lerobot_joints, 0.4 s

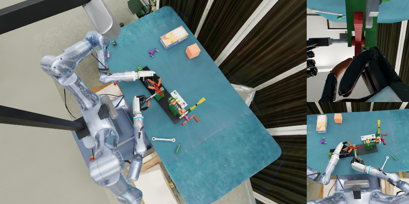R joints -6 -111 41 -108 123 20 -2, 285 1 122, 59 7 -80, -13 99 -1, 17, tips -34 96 110, -58 112 138, -43 77 79, -57 76 66, -73 78 56. L joints -56 -96 5 -109 43 91 -14, 368 37 158, 13 -99 -8, 99 13 0, 20, tips 12 96 116, 35 120 140, 30 83 80, 44 81 69, 59 84 56. Camera 197 -224 1051, 12 20 -97, 87 -50 0
{"right_j1.pos": -5.9, "right_j2.pos": -111.3, "right_j3.pos": 41.4, "right_j4.pos": -107.8, "right_j5.pos": 122.8, "right_j6.pos": 20.5, "right_j7.pos": -1.6, "right_grip.pos": 17, "right_thumb_x.pos": -34.1, "right_thumb_y.pos": 96.0, "right_thumb_z.pos": 110.2, "right_index_x.pos": -57.7, "right_index_y.pos": 112.4, "right_index_z.pos": 138.1, "right_middle_x.pos": -42.6, "right_middle_y.pos": 77.1, "right_middle_z.pos": 78.7, "right_ring_x.pos": -56.9, "right_ring_y.pos": 76.2, "right_ring_z.pos": 66.1, "right_little_x.pos": -72.6, "right_little_y.pos": 78.1, "right_little_z.pos": 56.4, "left_j1.pos": -56.1, "left_j2.pos": -96.4, "left_j3.pos": 4.5, "left_j4.pos": -109.3, "left_j5.pos": 42.9, "left_j6.pos": 90.8, "left_j7.pos": -13.8, "left_grip.pos": 20, "left_thumb_x.pos": 12.3, "left_thumb_y.pos": 95.7, "left_thumb_z.pos": 116.4, "left_index_x.pos": 34.8, "left_index_y.pos": 119.9, "left_index_z.pos": 140.4, "left_middle_x.pos": 30.0, "left_middle_y.pos": 83.4, "left_middle_z.pos": 79.8, "left_ring_x.pos": 44.4, "left_ring_y.pos": 81.4, "left_ring_z.pos": 69.3, "left_little_x.pos": 58.5, "left_little_y.pos": 84.3, "left_little_z.pos": 56.3}

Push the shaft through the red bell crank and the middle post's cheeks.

{"right_j1.pos": -6.0, "right_j2.pos": -111.4, "right_j3.pos": 41.4, "right_j4.pos": -107.9, "right_j5.pos": 122.7, "right_j6.pos": 20.3, "right_j7.pos": -1.6, "right_grip.pos": 0, "right_thumb_x.pos": -34.1, "right_thumb_y.pos": 96.0, "right_thumb_z.pos": 110.2, "right_index_x.pos": -57.7, "right_index_y.pos": 112.4, "right_index_z.pos": 138.1, "right_middle_x.pos": -42.6, "right_middle_y.pos": 77.1, "right_middle_z.pos": 78.7, "right_ring_x.pos": -56.9, "right_ring_y.pos": 76.2, "right_ring_z.pos": 66.1, "right_little_x.pos": -72.5, "right_little_y.pos": 78.1, "right_little_z.pos": 56.4, "left_j1.pos": -55.8, "left_j2.pos": -96.5, "left_j3.pos": 4.6, "left_j4.pos": -109.0, "left_j5.pos": 43.4, "left_j6.pos": 90.8, "left_j7.pos": -14.0, "left_grip.pos": 31, "left_thumb_x.pos": 12.9, "left_thumb_y.pos": 94.6, "left_thumb_z.pos": 118.3, "left_index_x.pos": 34.8, "left_index_y.pos": 122.3, "left_index_z.pos": 141.0, "left_middle_x.pos": 30.0, "left_middle_y.pos": 83.5, "left_middle_z.pos": 79.7, "left_ring_x.pos": 44.4, "left_ring_y.pos": 81.4, "left_ring_z.pos": 69.2, "left_little_x.pos": 58.5, "left_little_y.pos": 84.3, "left_little_z.pos": 56.3}
